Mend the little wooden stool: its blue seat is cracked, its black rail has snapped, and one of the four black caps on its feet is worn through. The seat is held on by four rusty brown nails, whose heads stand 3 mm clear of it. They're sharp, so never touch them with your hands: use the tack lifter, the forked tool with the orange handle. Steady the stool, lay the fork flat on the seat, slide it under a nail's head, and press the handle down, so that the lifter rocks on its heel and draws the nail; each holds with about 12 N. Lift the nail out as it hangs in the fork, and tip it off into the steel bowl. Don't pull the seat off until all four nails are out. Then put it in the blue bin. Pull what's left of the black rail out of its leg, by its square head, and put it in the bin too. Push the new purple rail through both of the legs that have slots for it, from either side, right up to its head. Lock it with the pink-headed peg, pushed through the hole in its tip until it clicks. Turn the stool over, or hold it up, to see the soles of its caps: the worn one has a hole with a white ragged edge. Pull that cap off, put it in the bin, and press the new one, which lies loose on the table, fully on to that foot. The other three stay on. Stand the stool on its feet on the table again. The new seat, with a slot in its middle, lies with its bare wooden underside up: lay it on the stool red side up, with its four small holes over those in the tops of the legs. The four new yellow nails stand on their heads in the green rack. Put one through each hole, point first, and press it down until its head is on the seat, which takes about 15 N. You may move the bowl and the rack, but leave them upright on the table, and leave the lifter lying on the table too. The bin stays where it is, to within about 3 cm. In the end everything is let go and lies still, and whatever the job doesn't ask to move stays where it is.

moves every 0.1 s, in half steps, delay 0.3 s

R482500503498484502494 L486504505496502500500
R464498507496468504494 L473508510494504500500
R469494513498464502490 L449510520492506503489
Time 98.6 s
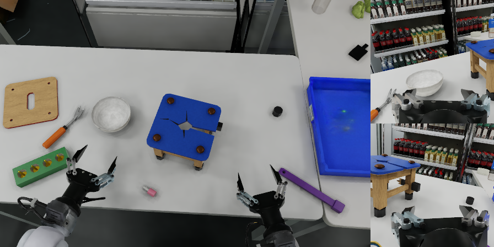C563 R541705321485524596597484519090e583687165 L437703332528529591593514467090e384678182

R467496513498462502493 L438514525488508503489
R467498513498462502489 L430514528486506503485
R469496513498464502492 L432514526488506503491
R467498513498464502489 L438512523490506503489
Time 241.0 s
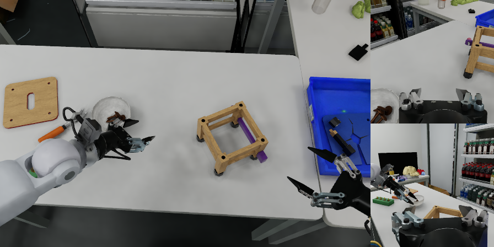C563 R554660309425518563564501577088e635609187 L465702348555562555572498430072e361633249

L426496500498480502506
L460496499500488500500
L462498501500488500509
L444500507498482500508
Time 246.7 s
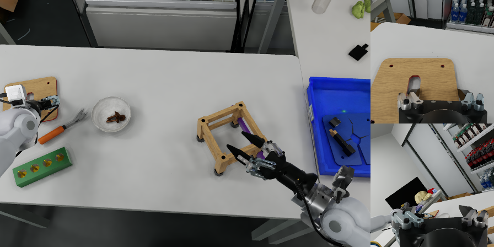C563 R521664325423501563552558563088e635632218 L376723389484570570598501521076e366641256

R471508514489502513500 L549452482504506478490
R467506515489502515500 L551446480506508477490
R469506515491500513500 L555446480508508477490
R471506514491500513500 L554446478506508477490
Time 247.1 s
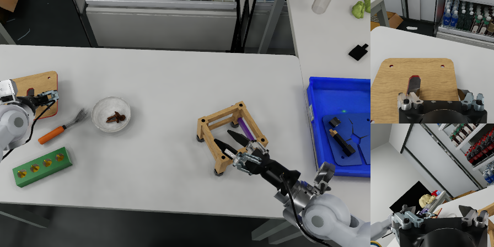C563 R513666329423498564545569557088e632641224 L382712386494570572598489518076e362637250

R471506514491502513500 L552446478506508477490
R471506514491502511500 L553446480508508475490
R473506512493500511500 L552446478508508475490
R475504512493500513500 L550448478506508477490
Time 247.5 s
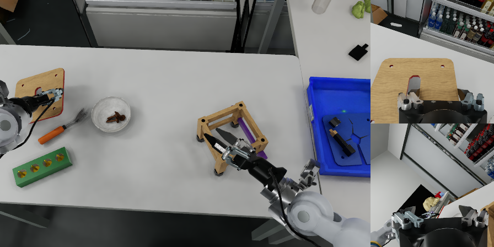C563 R507667332424495565538577551088e629647229 L393702381510567574595472513076e359633244

R475506512491502513500 L552446478506508477490
R475504512493502511500 L552446478506508477490
R475504512493500509500 L552446478506508477490
R477504512493500509500 L552446478506506475490
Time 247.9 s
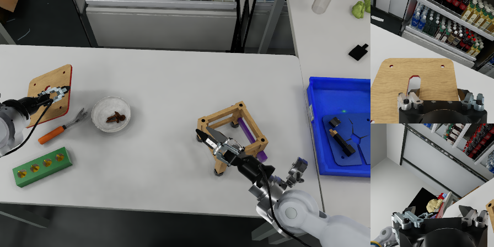C563 R502668334425492566532583546088e625651233 L403692377525560576589455506076e356630238

R479504510493500511500 L552446478508506475490
R479504510493500511500 L552448476508508477490
R479504510495502508500 L550450476506508477490
R479502510495502508500e480528506 L550448476506508477490
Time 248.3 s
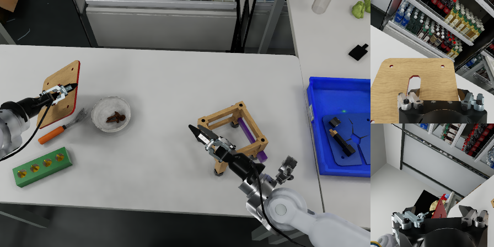C563 R497668336426491567527587542088e622656237 L414682372539552576580440500076e355628233

R481504510493500509500e480528506 L552446478506508477490
R483504509495500508500 L552446478506508475490
R483504509495500508500 L552446476506508475490
R483504507495500508500 L550450476506508477490
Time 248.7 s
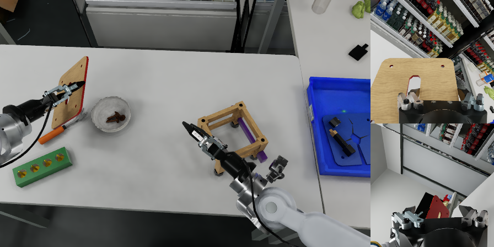C563 R493669338427489568522589539088e619660239 L422674367549543576570429494076e354626230

R483502509495502506500 L552448476508508477490
R483502507495502506500 L552446476508508475490
R483502507495500506500 L552450474506508475490
R485504507495500506500 L554452474506508477490
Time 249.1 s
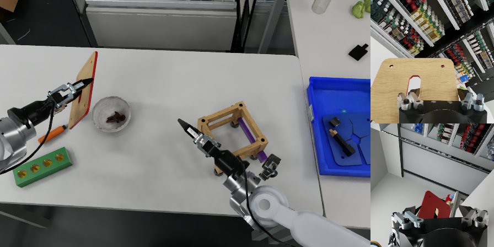C563 R490670340428488568517592535088e616663240 L433664363560530574556418488076e354625228

R485504507497500506500 L556454471506508477490
R485504507497500506500 L554458474504508476490
R492502505 L560466471504508476490
L566472469506508475490
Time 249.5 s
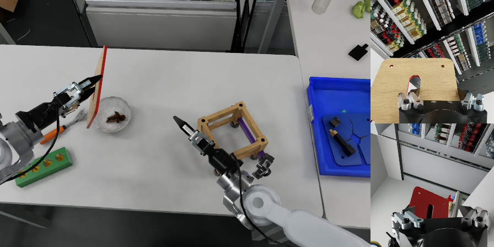C563 R487670342429487569513594531088e613666242 L444653357569514572538410481076e354625228

L564476467506508475490e505528514
L564484467504508476490e507536515
L566484469506508475490
L564490469506510477490
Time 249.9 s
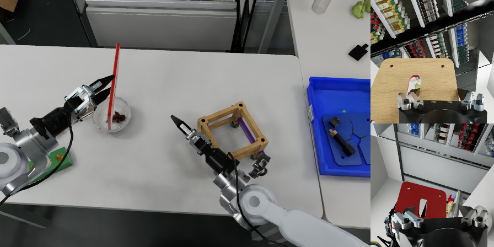C563 R485670342429487569512595530088e611667243 L455646352573499568521405476076e354627230

L540494479503506486490
L531498485501504490490
L533494483503504488490
L535498481503504488490
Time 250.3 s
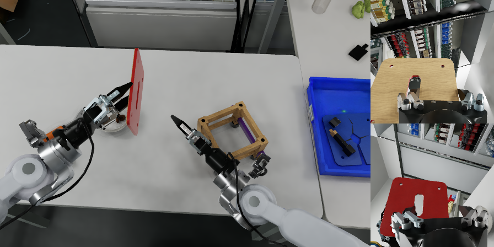C563 R485670342429486569511595530088e611667243 L466644346575485564505404472076e356634233

L527498486503504492490
L521496488503504494490
L517496493502502494490
L515498493502502494490
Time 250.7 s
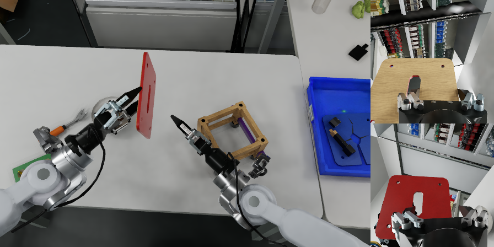C563 R485670342429486569511595530088e611667243 L472644344575479563497404471076e357638236

L515496493502502494490
L513498493
L511496493502502496490
L509494493
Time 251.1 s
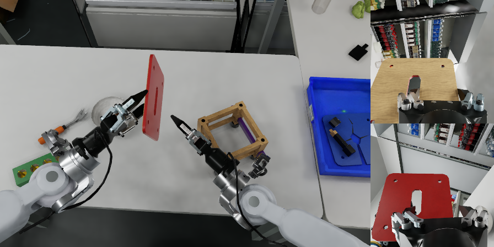C563 R485670342429486569511595530088e611667243 L476644342575474561492405470076e359641238

L504496498
hold
hold
L502496498
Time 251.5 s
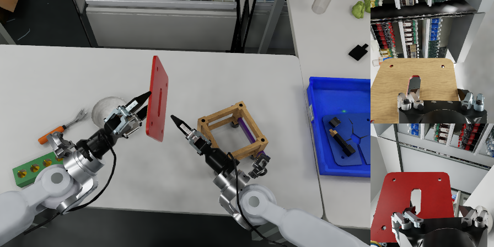C563 R485670342429486569511595530088e611667243 L477644341575473560490405469076e359642239

L502496498
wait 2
R491498509
R483496517500502502500
R470492531
R463494539500502502500
R467492537
R474496530
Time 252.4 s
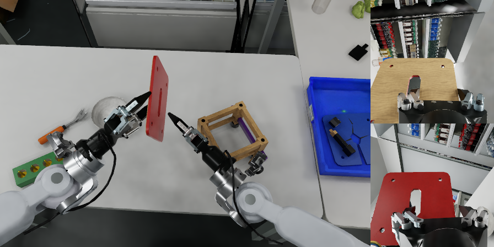C563 R484670344430486570510595530088e609668244 L477644341575472560490405469076e359642239

R487498517500502500460
R496498504500500500460
R502502502498500498460
R500502500500500498460
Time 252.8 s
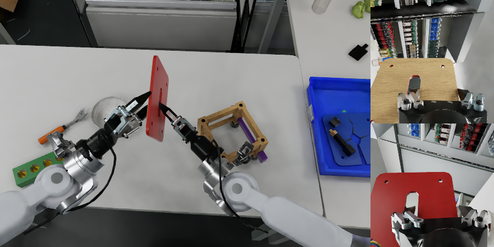C563 R477668351431485570510595530084e602671250 L477644341575472560490405469076e359642239

R500502500500500500460 L500500500500500500514
R502502500500500500460 L500502500500500500514
L500502500500500500513
hold
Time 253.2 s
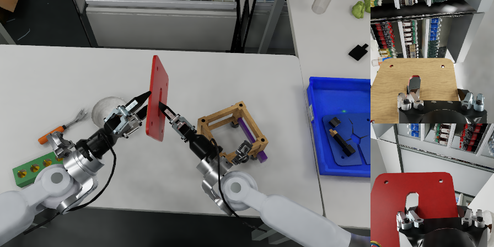C563 R476668351431485571510595530076e602671251 L477644341575472560489405469076e359642239

L487508491
L474512482
R517506493503494484490 L456528477503502510500
R537512487506490469490 L444538476505504518500
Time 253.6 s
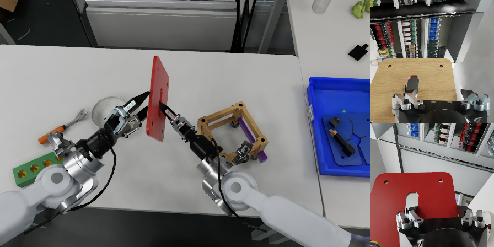C563 R477669351431485571510595530076e602671251 L477643340575472559489406469089e359641238

R534504495504494480490e535472487 L455530492503500514500
R527504490504492480490e531476485 L458534497506502520492
R535512485506490471490 L449542494510508529492
R534504497506496479490 L452532506508502521494
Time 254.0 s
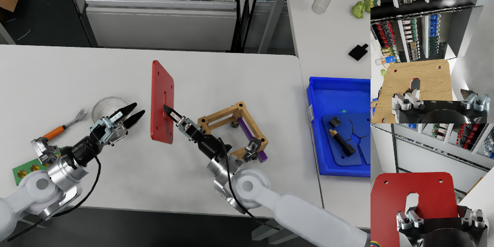C563 R481671350427493568520593532076e608666249 L469647336578475557495406466089e356635233

R527506492504492480490 L452532506508504519493
R533516483506488469490 L448540496512508527494
R534506497506494477490 L448532508508502521495
R529504492504494480490 L454530504508502521493
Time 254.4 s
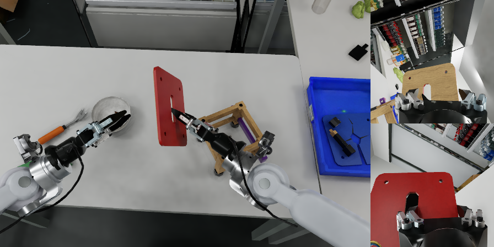C563 R487673348422503563533587536076e614660247 L462653334584484552507409460081e354630229

R535516483506490469490 L448538496512508529494
R532508493504494480490 L452528504508504521500
R530504494504492480490 L450528506508502521493
R537514485506488469490 L446538498512508529494
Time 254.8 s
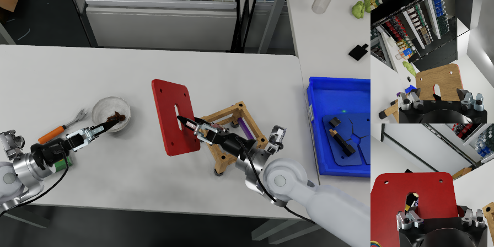C563 R493676345420516558546578542076e620652245 L454660333589495546520415452073e354627227

R532506497506494479490 L452526506510502519500
R528506494504494480490e511486487 L452524506510502519493
R537516485506490469490 L446538496512508529494
R532500497506494479490 L450526504508502521500
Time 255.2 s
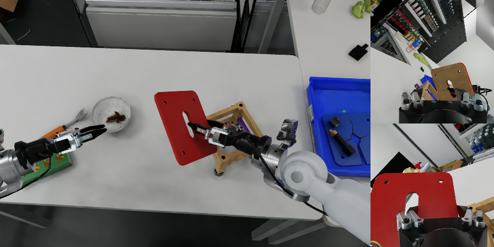C563 R500678343421528554556568547076e624646242 L445667333590508542532423445065e353625225

R530500498505496482490 L454524504508502519493
R537512489506492471490 L448538496512508529494
R530506496504496480490 L452526504510504521500
R528504494503498482490 L452522504510504519494
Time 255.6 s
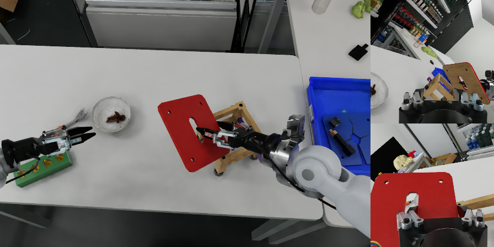C563 R506681341423540551564556553076e627642240 L437673332590519539541433438059e353623224

R535514487502498474490 L446534498512508527494
R541512491504502472490 L436538501513506531491
R535508489504504474490 L440534501512506529494
R535510487504504474490e510468495 L444532501512506527492
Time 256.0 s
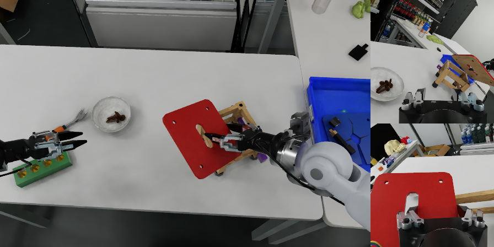C563 R513683339430552549571543556076e628638238 L428680331588532535548446431051e353623223

R531508489502506476490e508466499 L446530500512506525495
R531510489500510478490 L448528500512506523493
R527508488502510480490 L450528500510504523495
R525510488500510480490 L454526500510504523493
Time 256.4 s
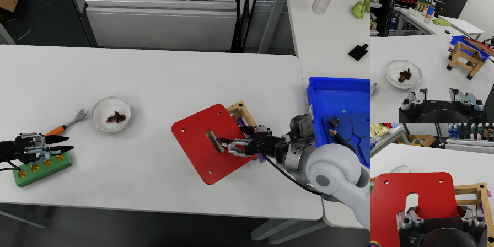C563 R522686337443563553580527554076e630633236 L417688330581547534553463424042e353622222

R525508488501510482490 L458524499510506521500
R521506490503508484490e501476510 L460524499510504519494
R519508490501508484490e499472514 L460522499509504517500
R524506494501508482490 L462524497507504517495
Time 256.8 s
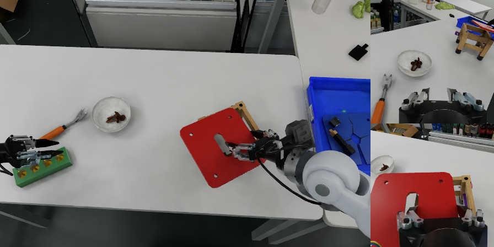C563 R529688336459571557587513547076e631630236 L408694330574558534554478419034e353621221

R517504493501508484490 L464524497505504518500
R505504494499504492490 L466522497505504516500
R496502496 L470522498505502514500
Re500474506 L476524498505502512500
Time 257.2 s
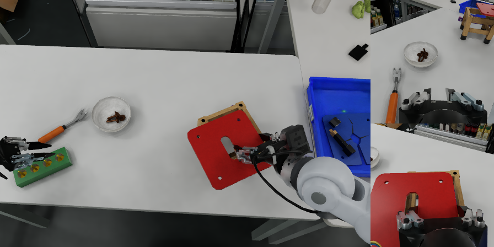C563 R534690334472575560591502541076e631627238 L401699330568565535553490416029e353620221

Re501470508 L484524497503502510500
L492524499
L500520502
L502520500
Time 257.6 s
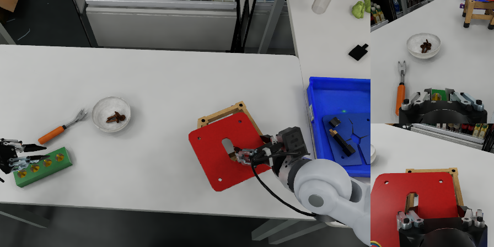C563 R534690333474575560592500540076e631625239 L396703330562569536552499414028e353620221

Re500472506 L500518502
Re498470506 L500518500
L502518502
L500514500
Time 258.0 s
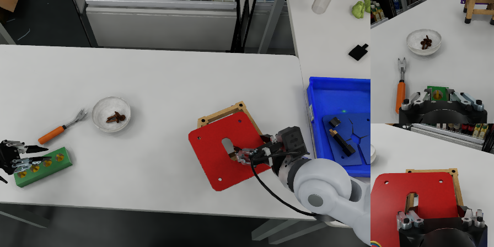C563 R534690334474575560592500540076e630624239 L396706330561570537551500414028e353621221

L498508498
L496504498
L496504498
L496504498
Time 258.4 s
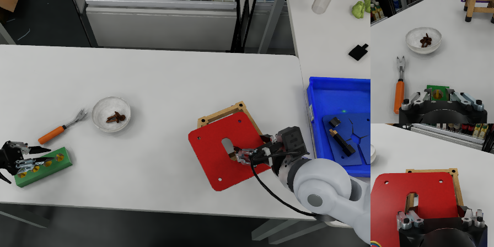C563 R534690334474575560592500540076e630621240 L397708330561570536551500414028e353622222

hold
hold
hold
hold
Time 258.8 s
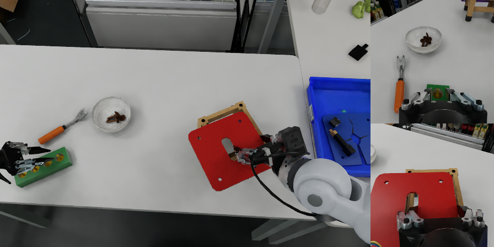C563 R534690334474575560592500540076e630620240 L397709330561570536552499414028e353622223

R503502512 L506514505
R504504524 L513526509
R512508545502500500490 L521534508500502500500
R515512559 L519534509
R519518565e484486531 L510520505500500500472
R517518565500500500490e483482534 L504506502500500500472
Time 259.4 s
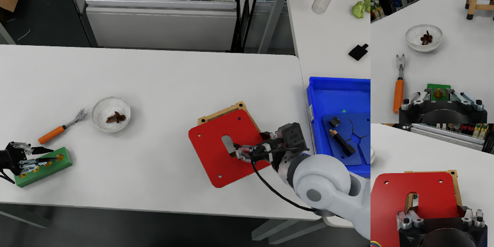C563 R534691337473575560591500540076e629620242 L398712331561570537552500414028e353624224

R516516549 L500498502500500500483
R515520531 L500498502500500500495
R505522512 L500478502500500500495
R502520502 L502456502500500500495
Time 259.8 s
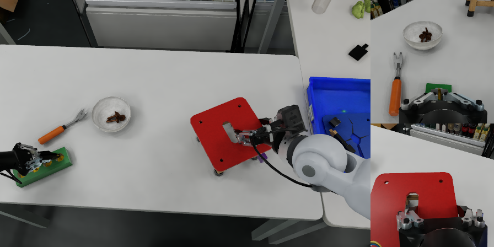C563 R536694349472575560591501541076e627619248 L400716332561570536551500414005e353626226

R502510498e497482506 L514434505499498492495
R500504498e497474506 L528428504495496484495
R502504498500500498514 L545444504490492475495
R502502498500500500512 L555456508489490469495
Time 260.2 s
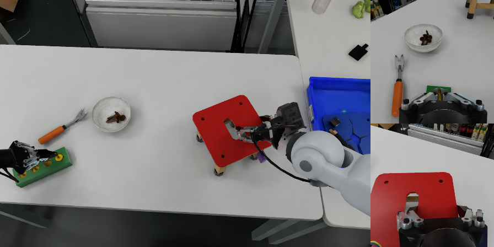C563 R537697352472574561591501541076e626619249 L400711332561570536552499415005e353624225

R502502498500500500511 L559470505485490467495
L560472503485490467495
R504492496e500478498 L558472503485488467495
R507482491e503470494 L558472501483488467495
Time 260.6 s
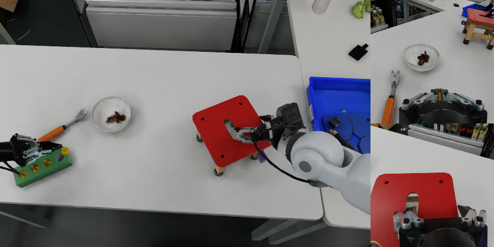C563 R537697352472574561591501541086e625616250 L409700334571560536556483419005e353624224

R505454488 L558472501485490467495
R505436482 L556474501485492469495
R503450490 L538486499490496481495
R479466492501500516496 L540482499490494481495
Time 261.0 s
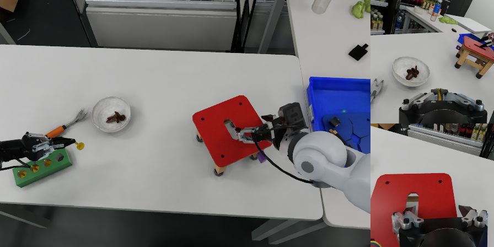C563 R538694350473575561591501541087e626613249 L420693335581545538556460427005e353625226

R459480487496502530500 L550472502488490471495
R449482486495502539492e505506490 L560472499485490467495
R445484486497502538494e505510492 L560474499485490467495
R449488486497504536492 L558472499485490467495
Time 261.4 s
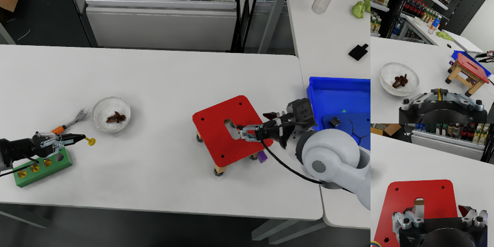C563 R536686348467573561591508540086e628611245 L428688336585533540552445435005e354627227

R447490484495502539494 L558474499485492469495
R447488486495502539492 L554476500488492471495
R449488488495504539494 L552474500488492473495
R447486488495504539492 L550478498488492475495
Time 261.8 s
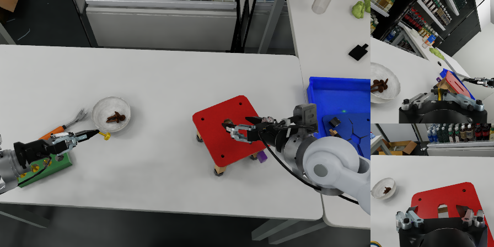C563 R524682345449562560586534538077e629613244 L439681337588517545542427446005e354629228

R445488486495502539494 L548476498490494475495e504524500
R443488487497502536492 L546480496490494477495e504526500
R445490486495502537494e491544511 L540474501490494477495
R447490486495502537492e491546511 L538474501490494479495
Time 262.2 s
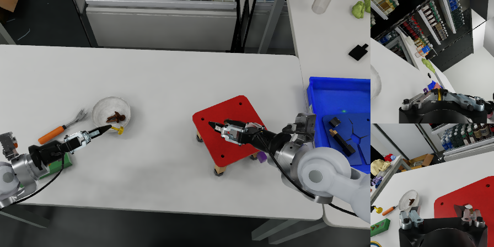C563 R513678343435547559574558535068e628618244 L448677338586504550531416455005e355632229

R451490488497502534495 L538478501492494479495
R453490488496502530493 L536478499492494481495
R455490490496502530495 L534482499493496483495
R457490491496502530494 L532480499495496482495
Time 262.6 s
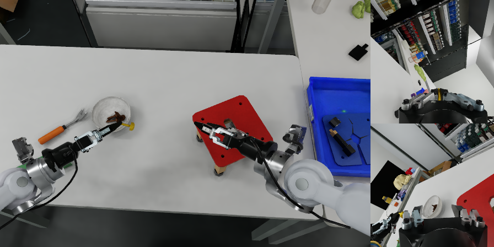C563 R502675340425530560556576532059e627626247 L455672339583495555519409463005e355636230

R459494493496502526500 L532482499493496483495
R463492493496502524495 L530482498493496485495
R463492493498502526500e481546512 L528482500495496484495
R467494493498502524495e481548510 L526484500495496484495
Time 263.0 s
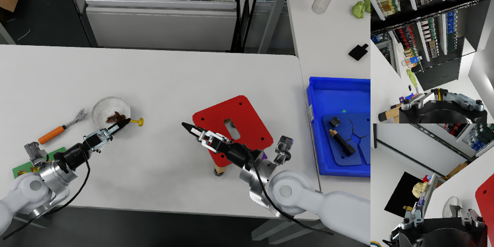C563 R493673338421514560539587530052e623633250 L461669340580488559509406468005e357640231

R469496492496502522500 L524484500495496486495
R472492496498502520495 L516488499497498492495
R472492496497502518500 L508492497
R484496497499500512500 L502496500
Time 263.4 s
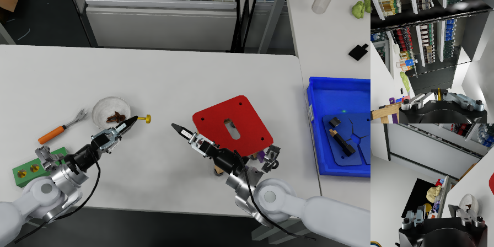C563 R487671336421503561525593528048e620640253 L465667340576483562501404472005e358643232

R486496497499500510500 L502496500
R486496501499502510500 L502496500
R484494497499500512500 L502496500
R492498501499500508500
